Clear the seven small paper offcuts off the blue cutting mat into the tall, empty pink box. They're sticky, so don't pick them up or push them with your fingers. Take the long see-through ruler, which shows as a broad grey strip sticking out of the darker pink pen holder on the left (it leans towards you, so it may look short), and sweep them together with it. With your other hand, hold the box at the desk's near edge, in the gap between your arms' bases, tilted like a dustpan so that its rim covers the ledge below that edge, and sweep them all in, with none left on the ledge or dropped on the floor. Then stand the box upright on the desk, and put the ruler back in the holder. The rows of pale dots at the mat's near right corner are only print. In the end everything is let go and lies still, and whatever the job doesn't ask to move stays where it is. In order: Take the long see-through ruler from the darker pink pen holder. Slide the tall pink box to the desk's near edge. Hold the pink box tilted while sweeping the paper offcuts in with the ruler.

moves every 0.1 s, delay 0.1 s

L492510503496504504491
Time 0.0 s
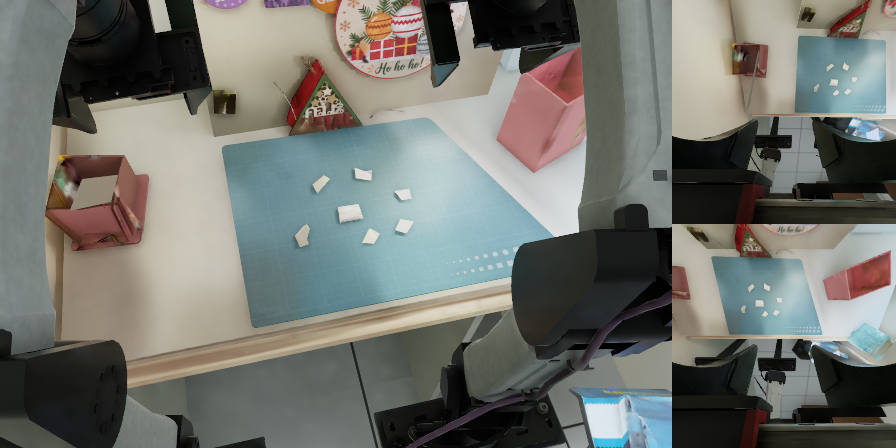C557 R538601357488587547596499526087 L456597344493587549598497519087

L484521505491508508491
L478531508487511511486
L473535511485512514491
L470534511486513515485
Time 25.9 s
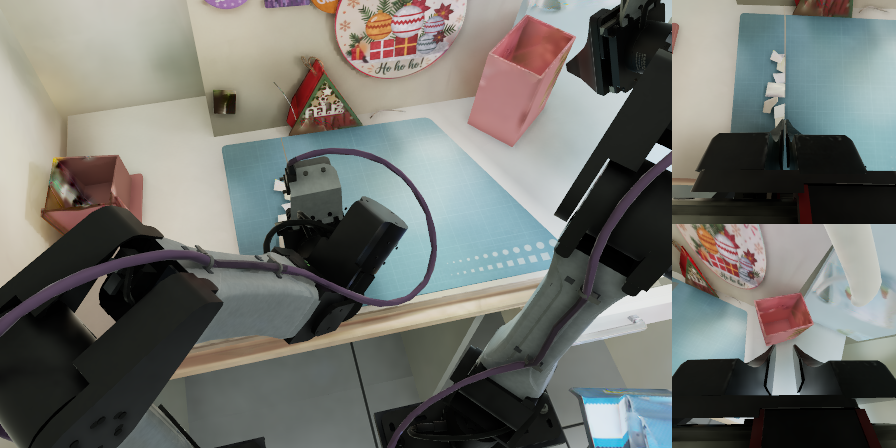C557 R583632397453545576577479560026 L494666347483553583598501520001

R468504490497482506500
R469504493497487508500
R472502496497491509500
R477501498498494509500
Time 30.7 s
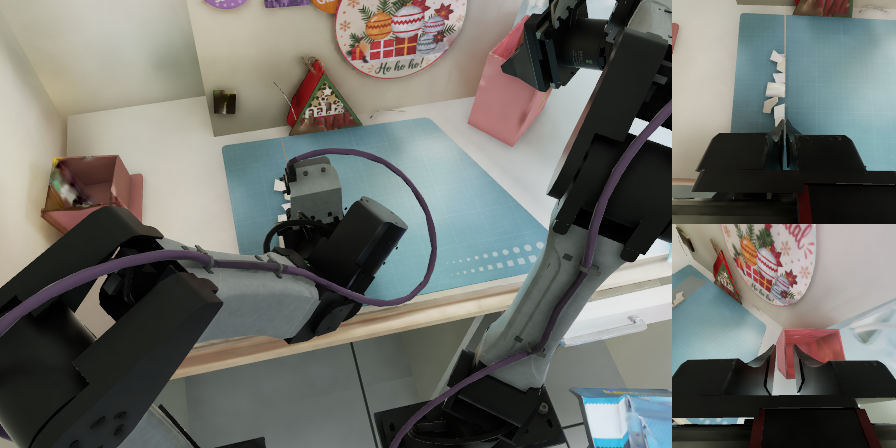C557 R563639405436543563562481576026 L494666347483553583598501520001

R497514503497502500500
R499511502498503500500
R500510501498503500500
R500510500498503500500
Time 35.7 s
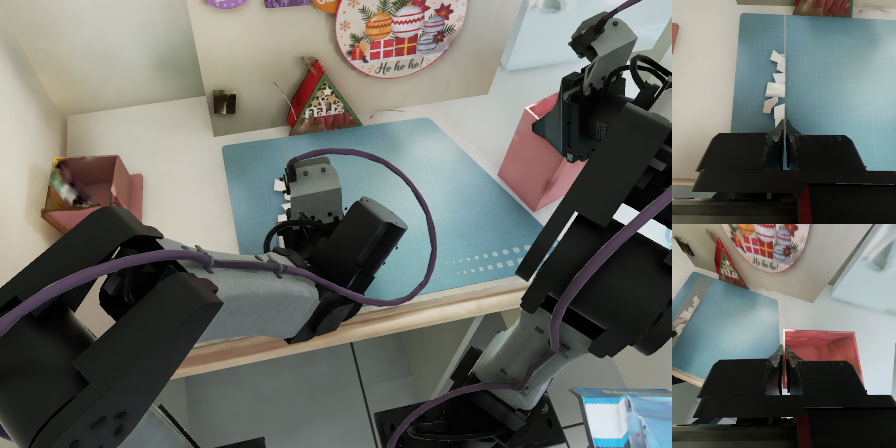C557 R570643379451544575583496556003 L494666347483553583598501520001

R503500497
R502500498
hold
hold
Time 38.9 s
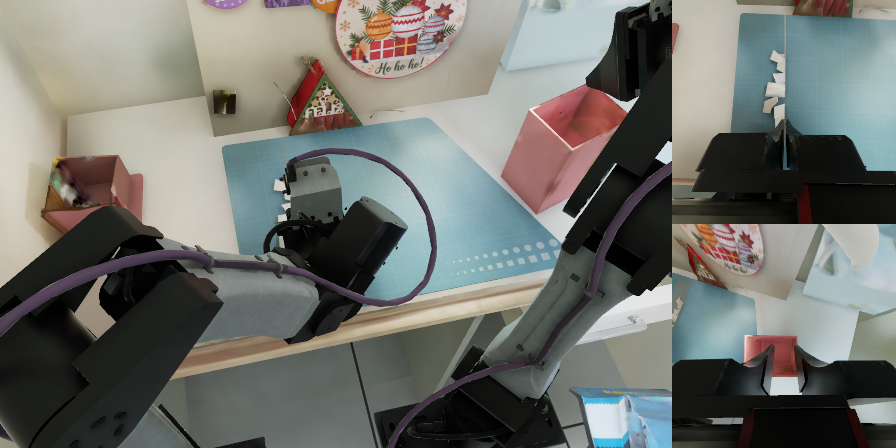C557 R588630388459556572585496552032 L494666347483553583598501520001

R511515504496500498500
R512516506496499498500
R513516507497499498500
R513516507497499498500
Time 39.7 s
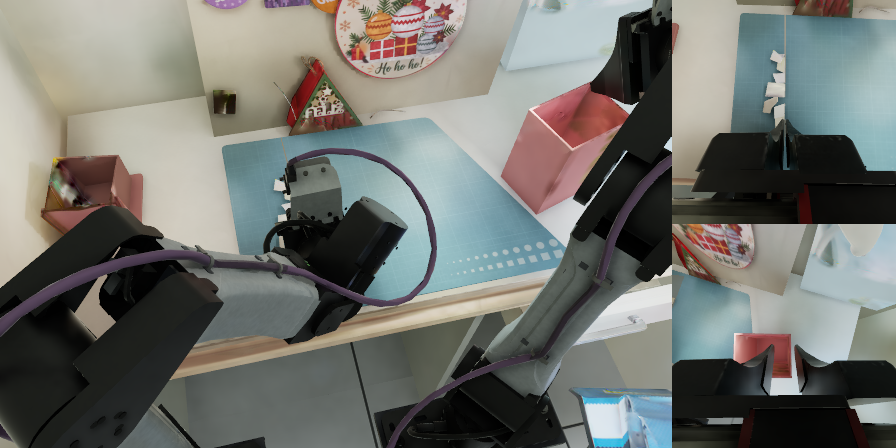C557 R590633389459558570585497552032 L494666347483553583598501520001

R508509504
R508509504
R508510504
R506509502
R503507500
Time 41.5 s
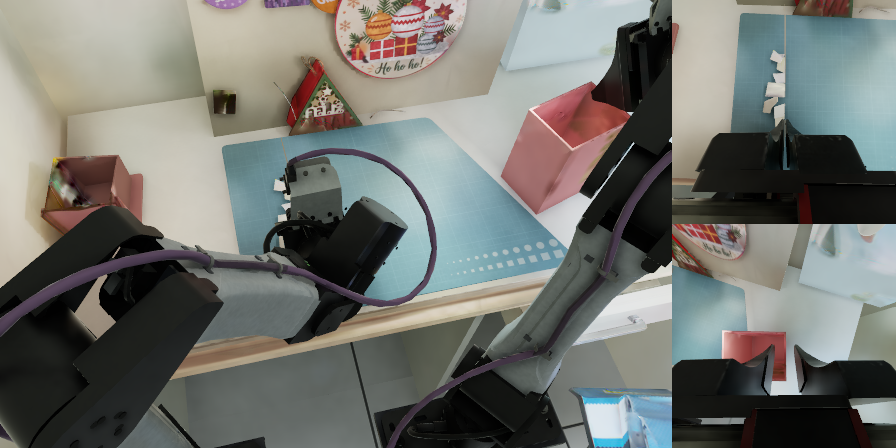C557 R593639390459560569585497553029 L494666347483553583598501520001

R498515504
R498515504
R497515504
R497513504
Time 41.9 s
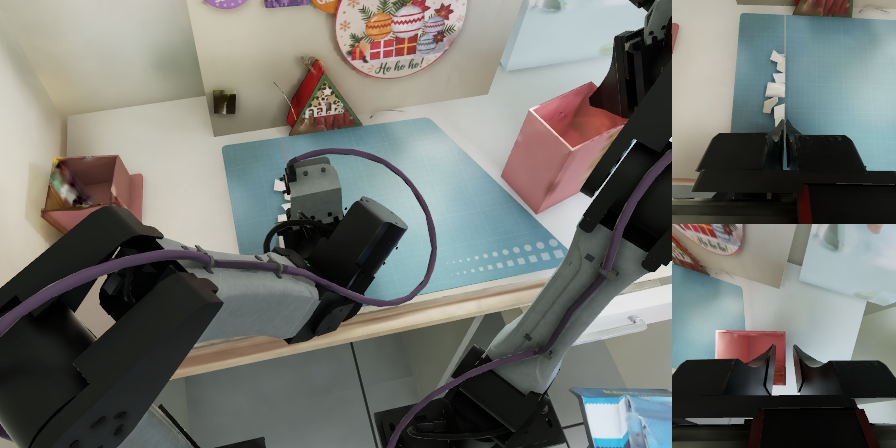C557 R593642390459560569585497553027 L494666347483553583598501520001

R497510504
R497508503
R497507502
R496508502
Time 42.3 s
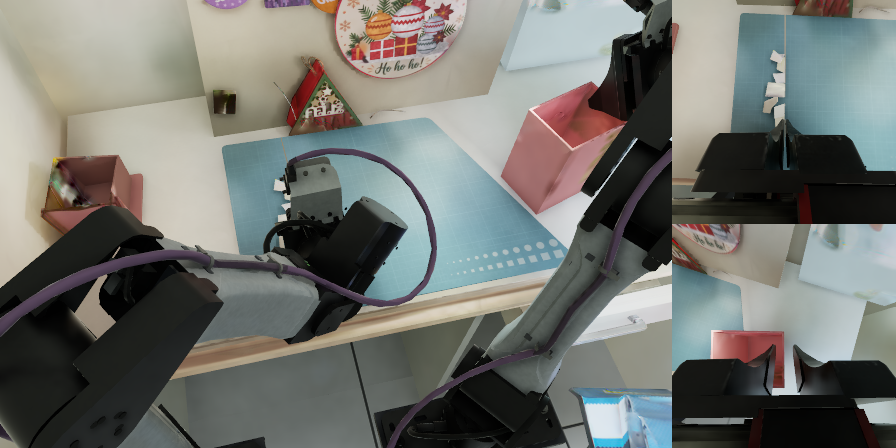C557 R593643391459560569585496553027 L494666347483553583598501520001

R497506502
R498503502
R498500502
R498500501
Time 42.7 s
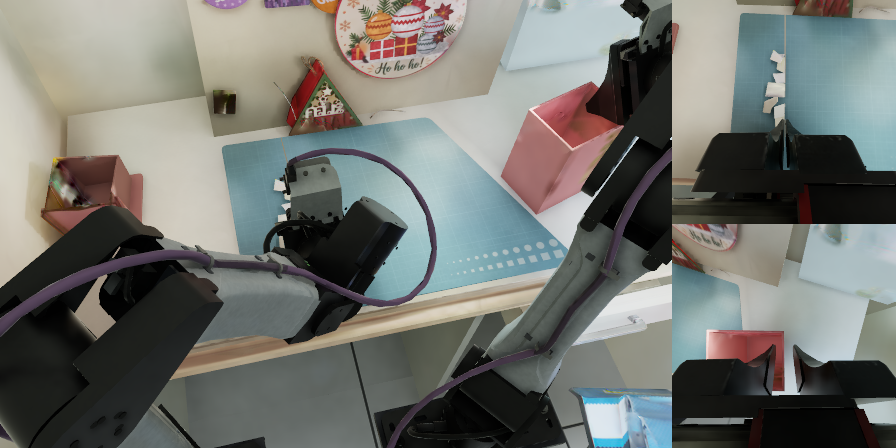C557 R593645391460560569585497553027 L494666347483553583598501520001

R497500500
R497500500
R497499500
R498499500
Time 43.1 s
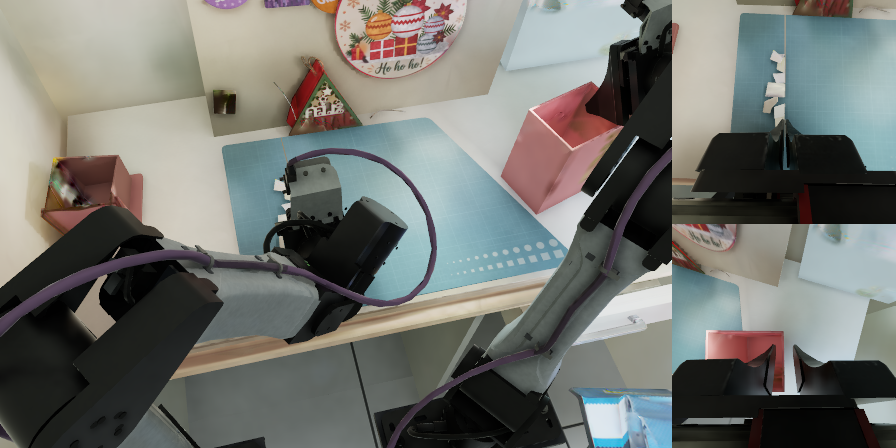C557 R593645391460560569585497552027 L494666347483553583598501520001

R498498500
R498498500
R498499500
hold
hold
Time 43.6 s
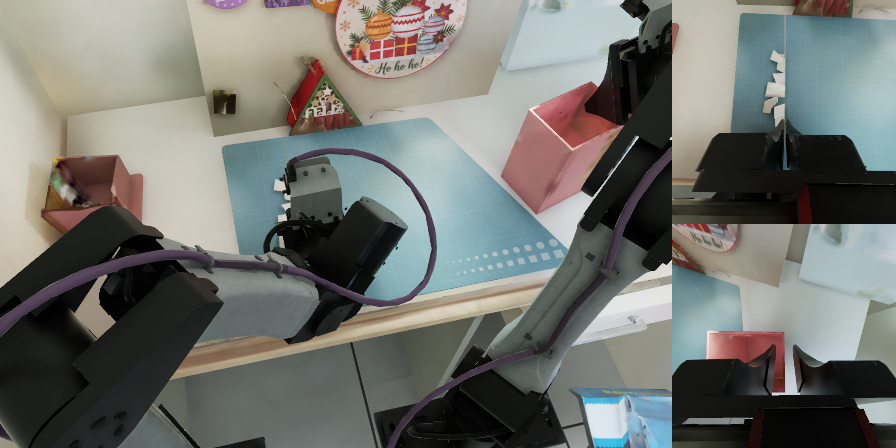C557 R593645391459559569585497552027 L494666347483553583598501520001

hold
hold
R500499500499500500473 L507499501499503500499
R500499500499500500473 L513497502500505500499
R500499500499500500487 L516485502500505500499
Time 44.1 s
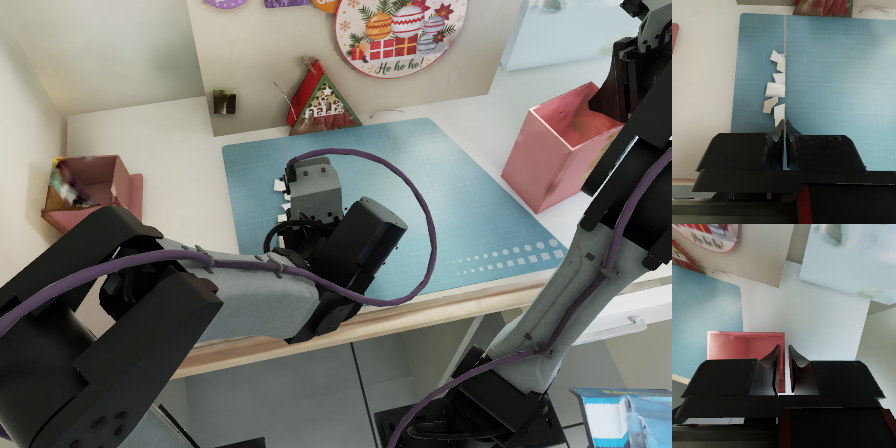C557 R593645391459559569585497553008 L494666347483553583598501520001

L519473503500506500499
R500498499 L518463503501508499499
R501496500 L515453506503509498499
R499488498 L507454509505515496499
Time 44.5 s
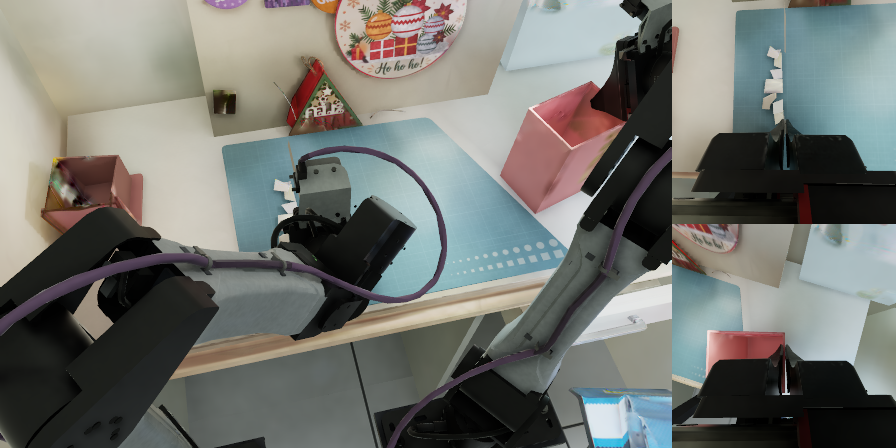C557 R593645391459559569585497553003 L495665345484557581599506515001

R498479496500501500498 L502456514508521494499
R488476488499502500498 L496461517509525493499
R477475480498502499498 L494467517510528494499
R478476481499502498498 L507465520512524493499
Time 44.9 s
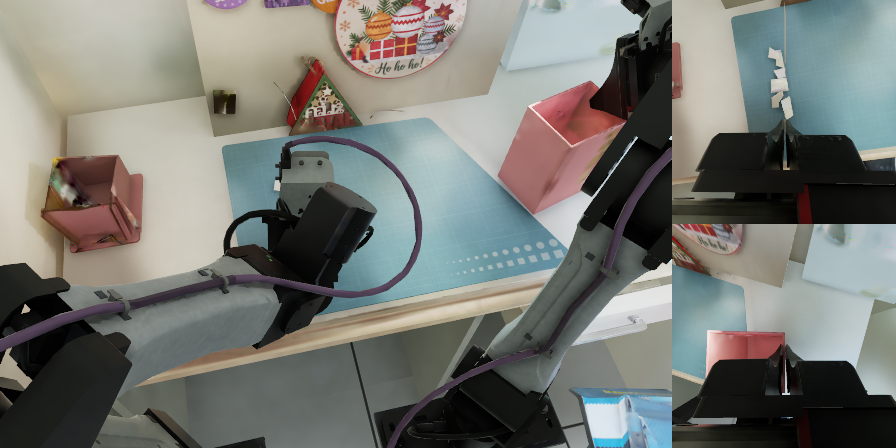C557 R591644390458560568585501553003 L489662344497562578600506499001

R473477476499503496498 L514461523514523492499
R472483474498505496498 L514459524515522491499
R468489470497506495498 L508459524516522491499
R479488480499506495498 L508459524517517492499
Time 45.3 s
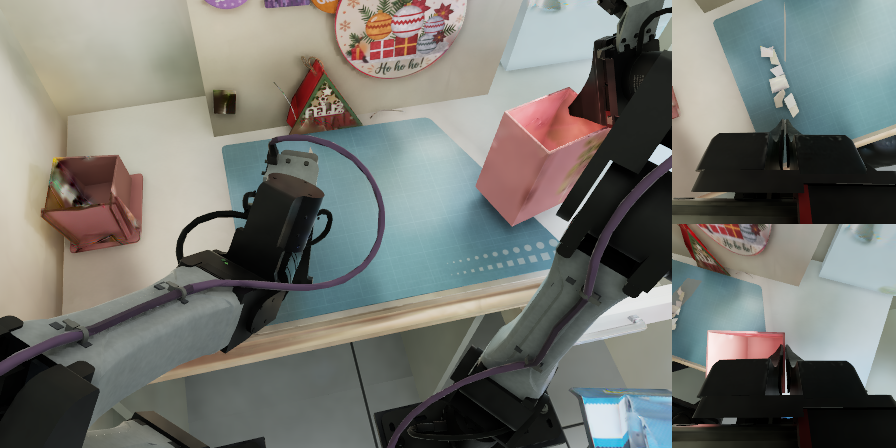C557 R580640382457563565585504552003 L486662344513565575598503480001

R482487483500506493498 L509459526517519492499
R482489482501507493498 L507458530517520491499
R474492476499507493498 L501458532517521491499
R482489482501506494498 L505458530517518493499
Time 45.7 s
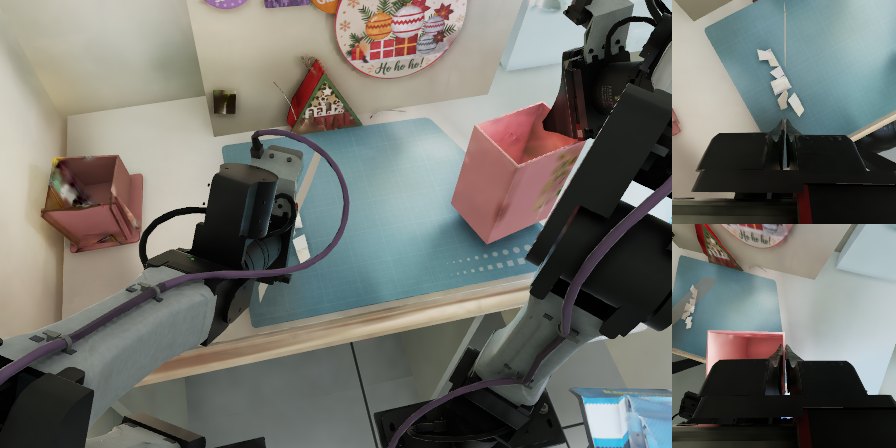C557 R570640375459567563586505550003 L482662346526565571595498467001

R484488484501507493498 L507458533518520493499
R483491482500508493498 L505458537518521493499
R474495476499508494498 L498457543518522493499
R482492482501507494498 L501456540518518495499
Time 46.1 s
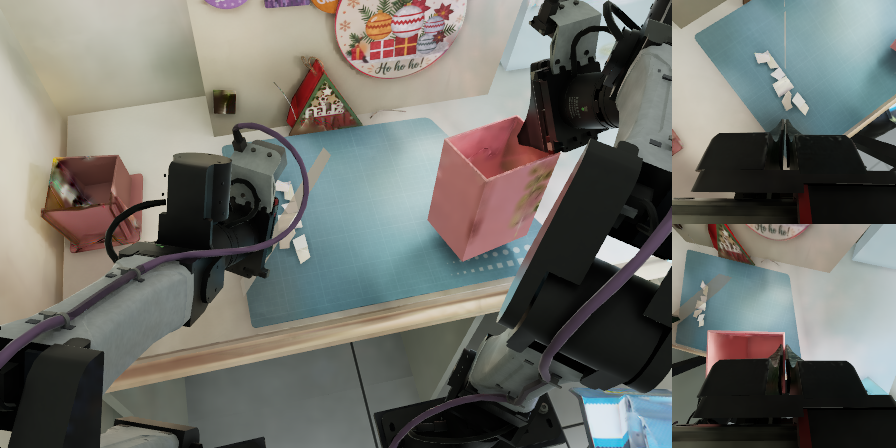C557 R560639368463570561587505548003 L479663348539564566589492455001

R484491482501508494498 L501456538518520495499
R483494481500509494498 L499458537517521496499
R475496475498508495498 L492462537515523496499
R484495481500508495498 L494465532515518497499
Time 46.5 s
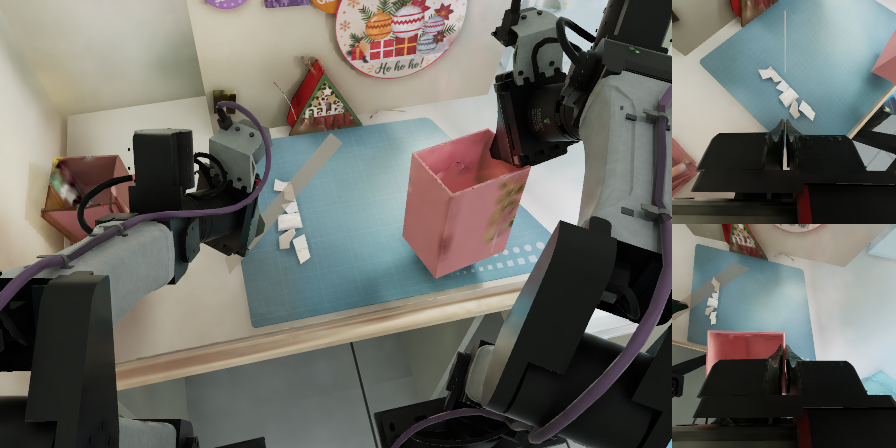C557 R551637362466572560588503547003 L476661354552560561581488443001

R486495480499509495498 L497467529515520497499
R484499478497510495498 L496469529513521497499
R476501473496510495498 L492470534513522497499
R485500478498510496498 L492470530513517498499
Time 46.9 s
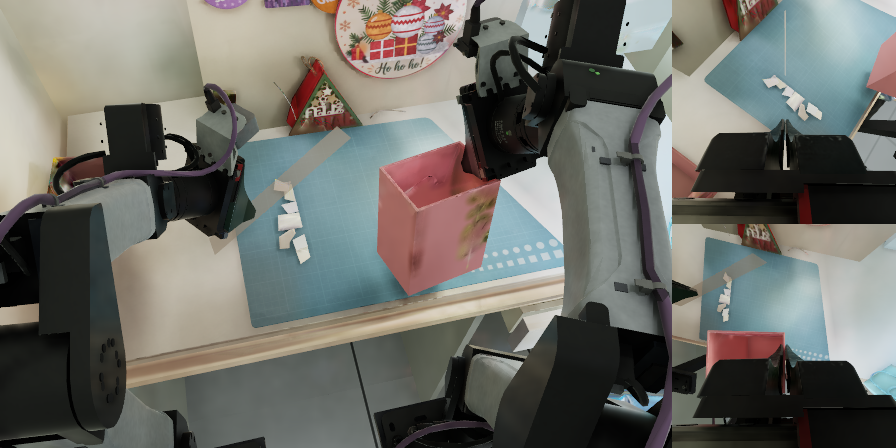C557 R541636355468575558589502546003 L473660360563557553571485431001

R488501478497512495498 L495473528512519499499
R488504477496513495498 L496476528511520499499
R481506473495512494498 L491478535510521499499
R490504480497512495498 L493479527510517499499
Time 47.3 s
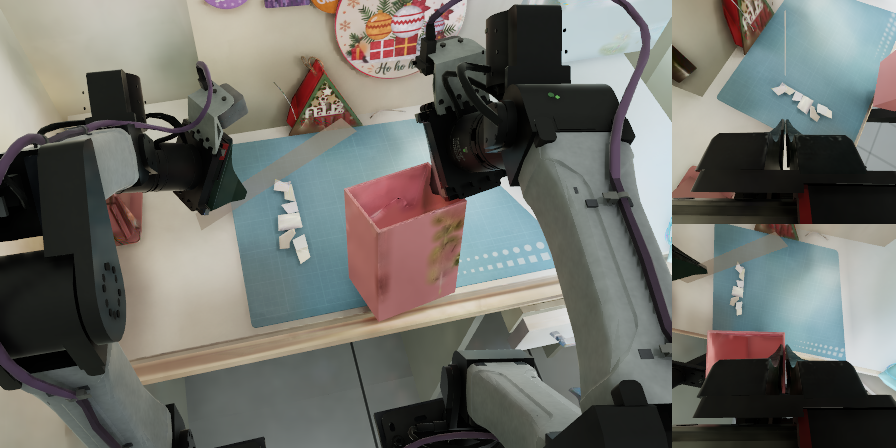C557 R531637347471580553589503545003 L470659367571556543560485421001

R493504480496514494498 L494479525509517498499
R492507480495515494498 L496481524508518498499
R485508475494514493498 L492482532508520498499
R492506482497513495498 L494483524508516498499
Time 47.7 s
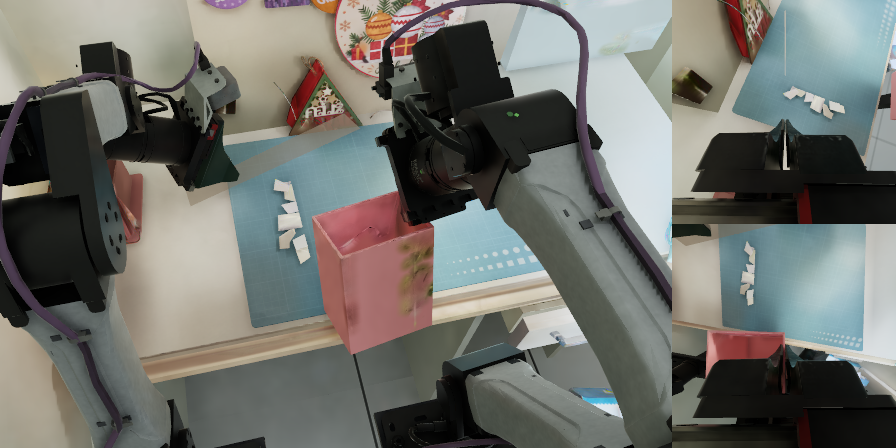C557 R523639338475585546590503543003 L467659375577555532547487413001

R494507484497515494498 L496485516507514498499
R491508483496515494498 L498488511506513497499
R483509478494513494498 L496490518506514497499
R490505486497513495498 L497489516506510497499
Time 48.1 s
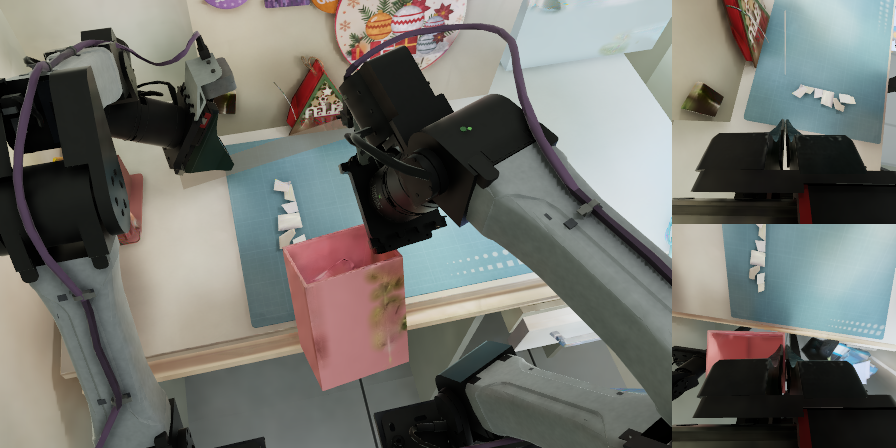C557 R515642329480590538592503540003 L465661381580556522534487407001

R492506488498514496498 L498494511506508497499
R490509487497514496498 L500498506505507496499
R489509487497511496498 L499499510506506496499
R494519487494510495498 L499495511506504497499
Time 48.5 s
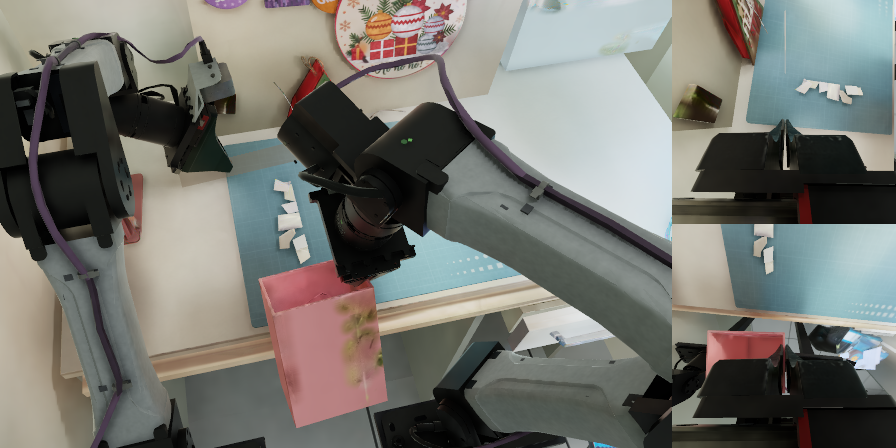C557 R509646321487595529594502534003 L464665382582556514526486404001

R500526488493509495498 L499488510507502497499
R504524491494508496498 L498487510506502498499
R505531489492505496498 L498487510506501498499
R503531490492504498498 L498487511506501498499
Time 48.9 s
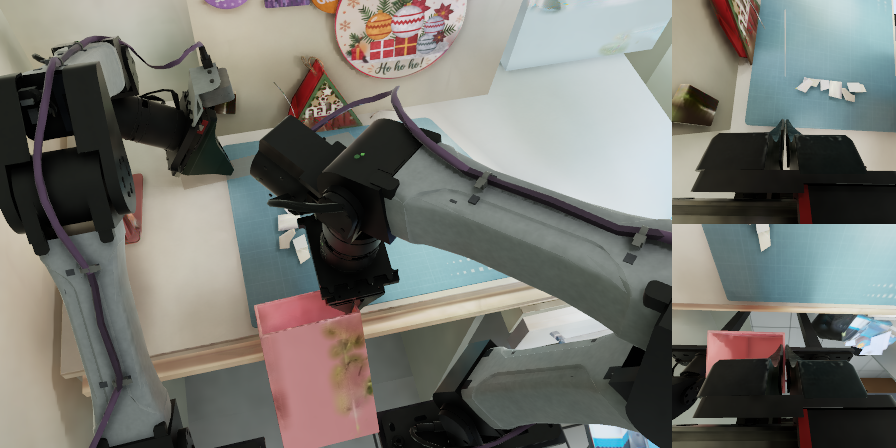C557 R508653316495598519596499529003 L465667382583554513523487404001

R501529492493503499498 L499487511506500498499
R501527496494503500498 L499488510505500498499
R501523499496502502498 L500490506503500498499
R502522501497502502498 L501493503
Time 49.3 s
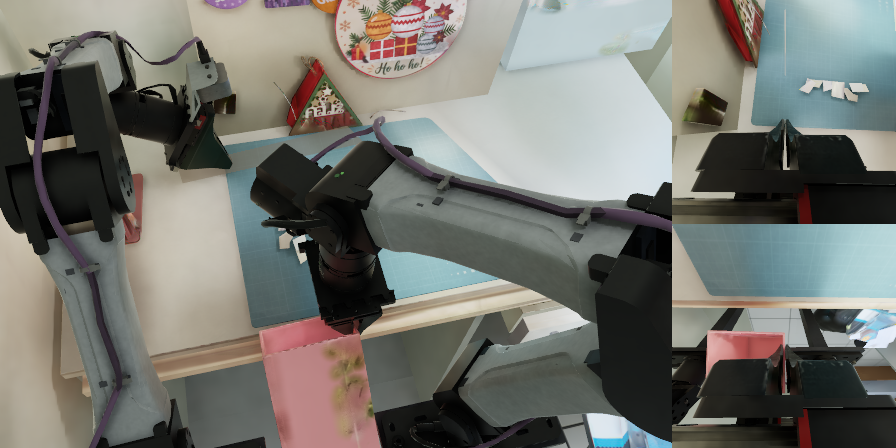C557 R509662312498600509596499528003 L464665384583554514523490403001

R503517502498501501498 L501496501
R502514503
R503513504500500501498
R505513504
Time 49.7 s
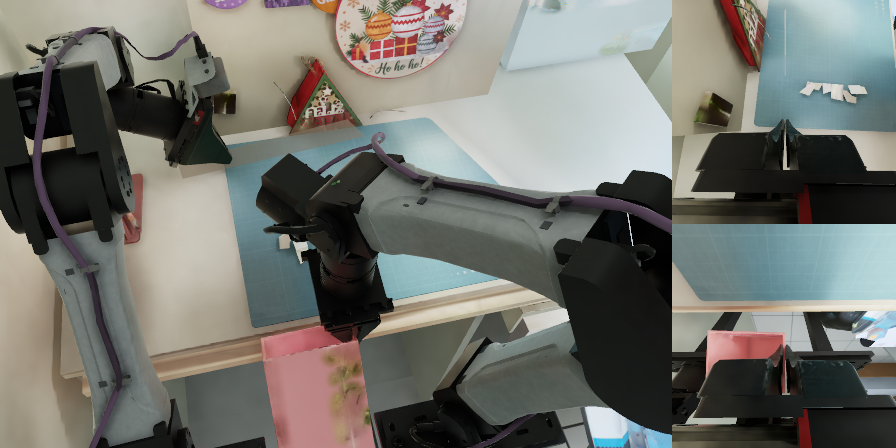C557 R509667312498600505597501525003 L464663385584552515522491403001

R506513503499499500498
R506512503
R506512503
R506510503500499500498
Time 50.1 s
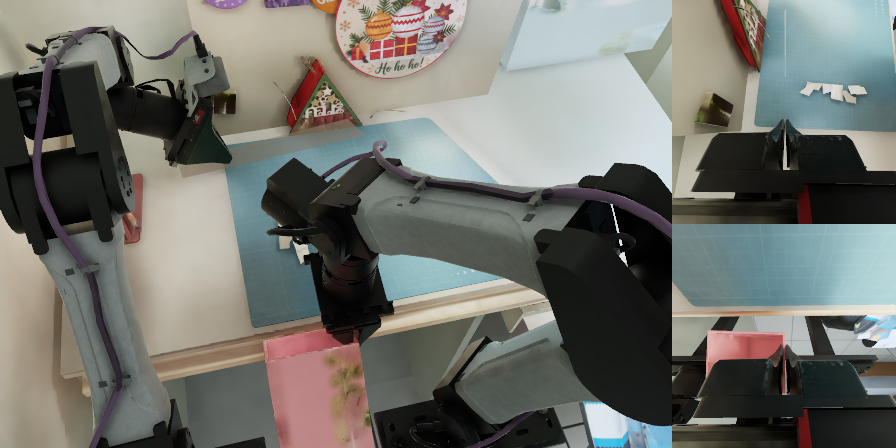C557 R509670312498600503597501525003 L464663385584552515522491403001

R505507503
R505505503
R505503502
R506503501
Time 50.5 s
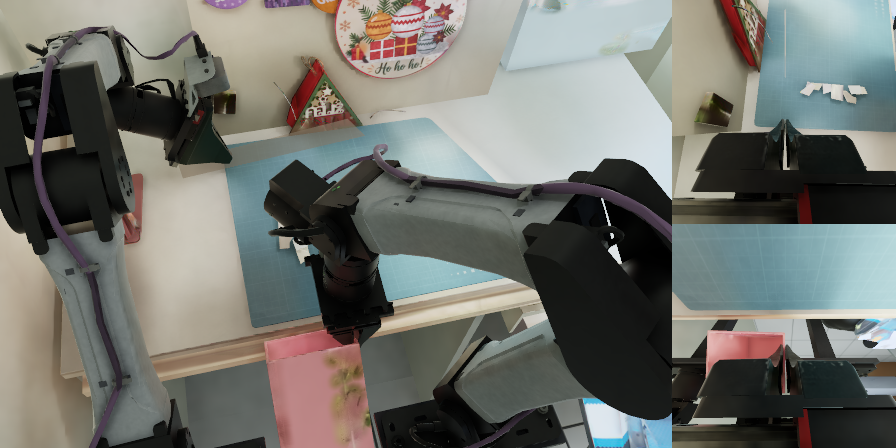C557 R509671312498600502597502525003 L464663385584552515522491403001

R506503501
R505502501
R503500502
R501500502
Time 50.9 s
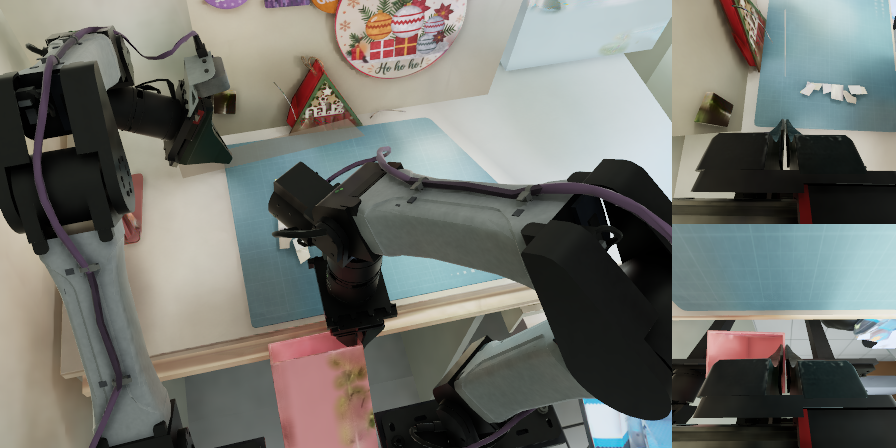C557 R511672312498600502597501525003 L464663385584552515522491403001

hold
hold
R500498501
R500499501
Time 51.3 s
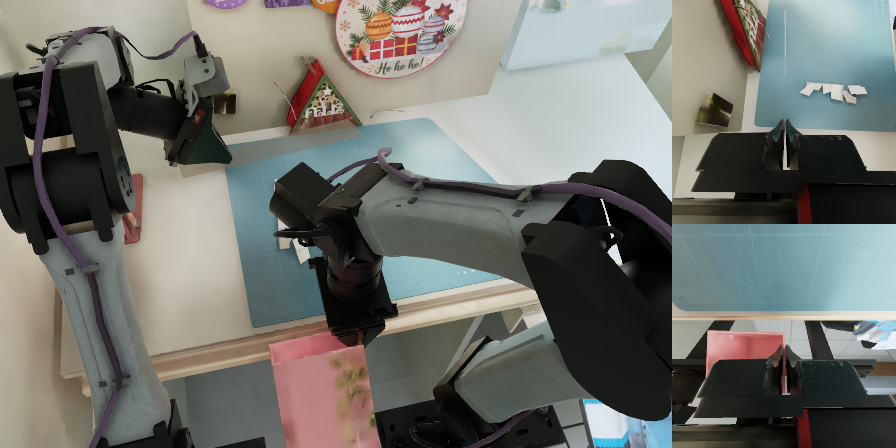C557 R511673312498600502597501526003 L464663385584552515522491403001

hold
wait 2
R500504503 L502508501500500502499
R499507505500499500498 L503516501500499505499
R498510507 L502522498499500507499
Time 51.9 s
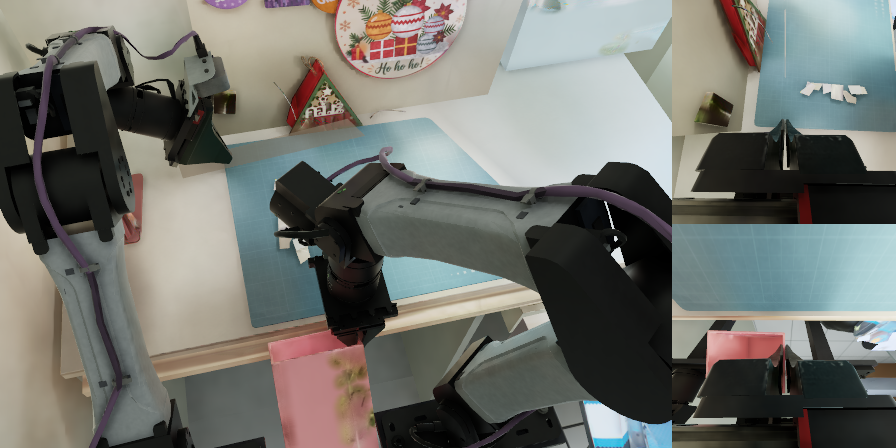C557 R510672313497600503597502526003 L464663385584552515523491403001

R498512507 L498528495497500509499
R498512507 L500521491497501508499
R499510508 L502517486496502507499
R498507509 L504517479496502507499
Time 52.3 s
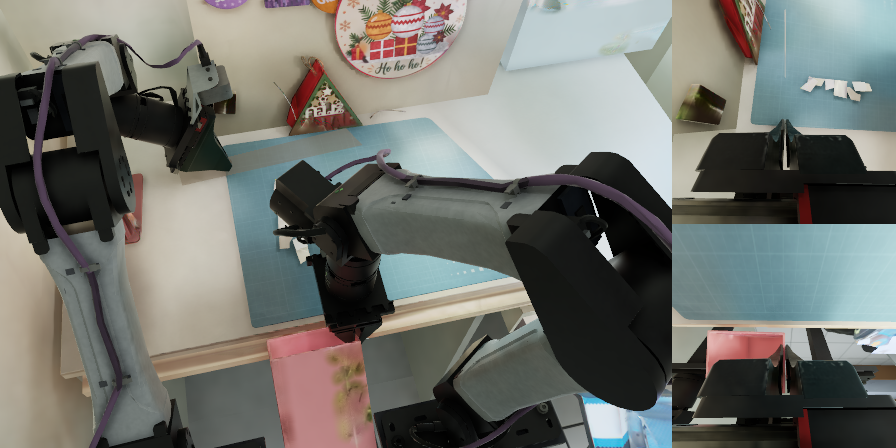C557 R510675315497600503596502526003 L464667384583554514524490403001

R498505510 L505517473494503507499
R498503508 L506517467493503508499
R497501507 L505516465494503508499
R496501507 L505515462494503508499
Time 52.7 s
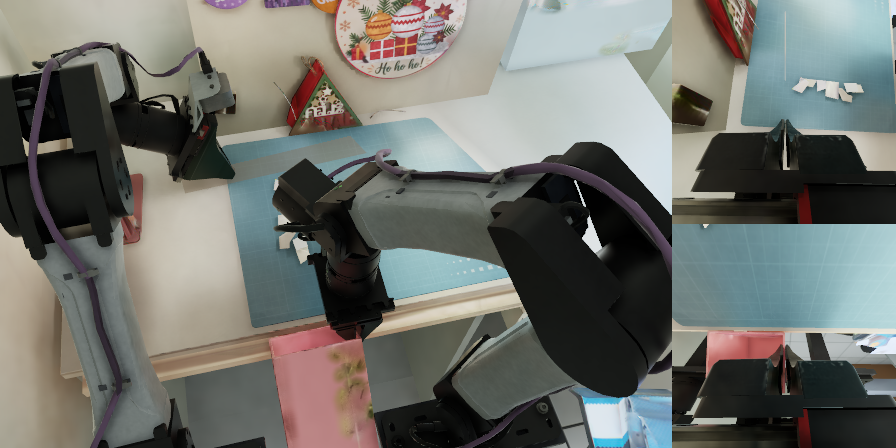C557 R510676316497600502596502527003 L466667379584553513523487404001

R496501507 L503515464495503509499
R496500507 L501515466497503510499
R496500507 L501514467497504510499
R496500507 L500514467498504511499
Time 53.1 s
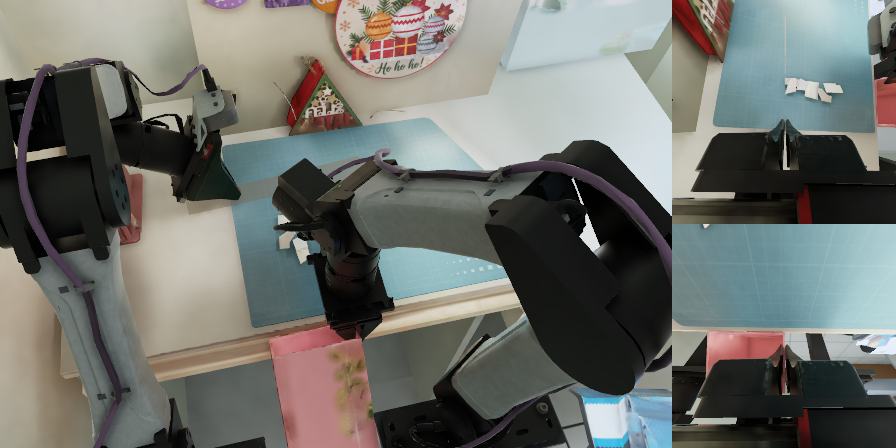C557 R510676316497600501596502527003 L468667370585552511523483404001

R497500507 L499514468498504511499
R498500506 L499513466498504511499
R499500505 L499513467498504511499
R499500505 L499513467499504511499
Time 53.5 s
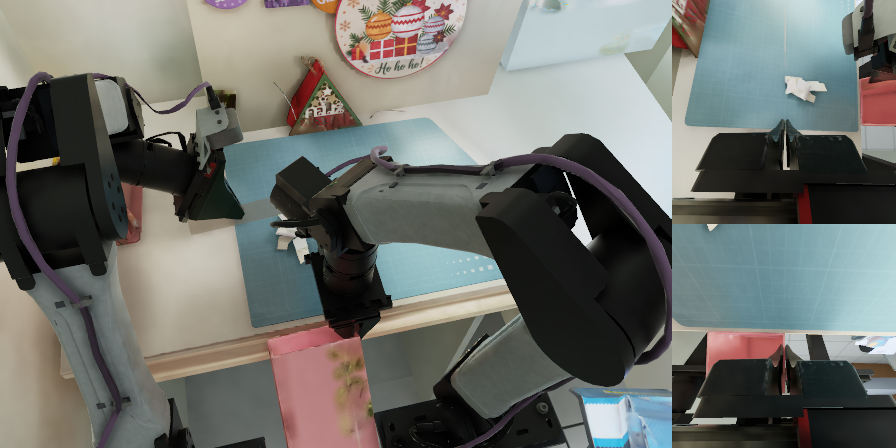C557 R510676316497600500596502528003 L470667362585552509522480405001

R500499504 L498513467499504511499
R500499504 L498513467500504510499
R500500504 L498512468500504510499
R500500504 L497512467500504510499
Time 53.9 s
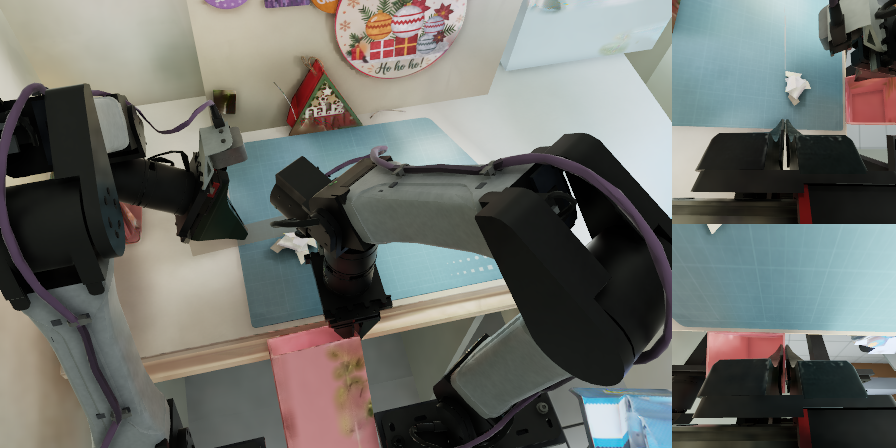C557 R510676316498600500596502528003 L472667354585552507522477405001

R500500504 L497512467500504511499
R500500504 L497511468500504510499
R500500504 L497511468500504510499
R499500504 L496511477501504510499
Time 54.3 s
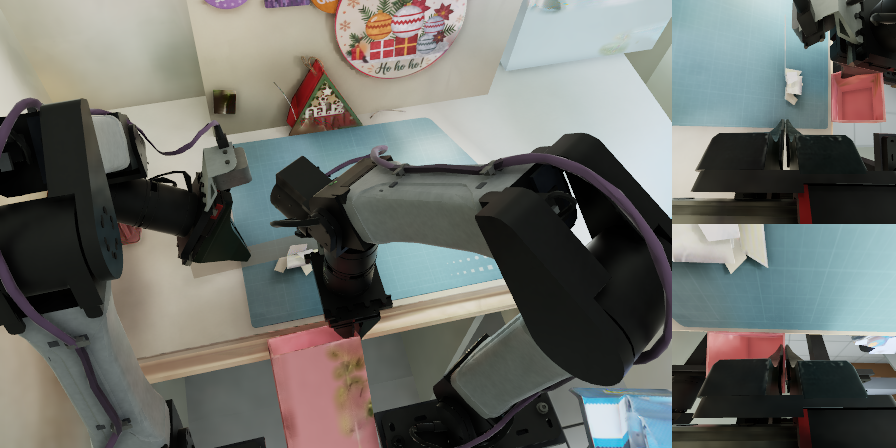C557 R510676316498600500596502528003 L474667345585553505521476405001

R499500504 L496511477501504510499
R499500504 L495511478501504509499
R500500503 L496511476501504509499
R500500503 L495511481501503509499
